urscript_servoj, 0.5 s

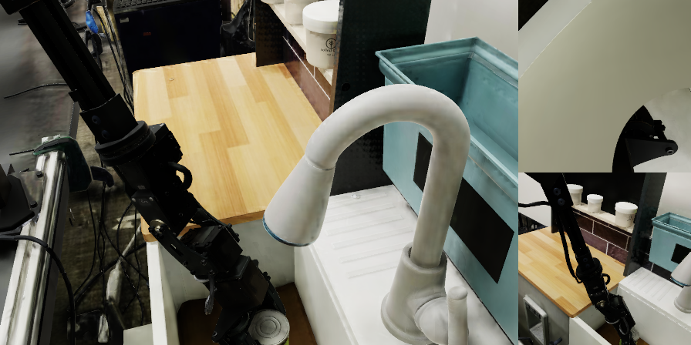R joints -34 36 34 7 -7 -6, 292 -196 62, 41 -28 -87, 55 83 -1, 41. Camera 247 -466 484, 15 77 -62, 97 -23 -5
servoj([-0.5855, 0.6296, 0.5960, 0.1302, -0.1301, -0.1125])
rq_move(39)

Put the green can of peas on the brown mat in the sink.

servoj([-0.5848, 0.6396, 0.5897, 0.1091, -0.1410, -0.0978])
rq_move(69)
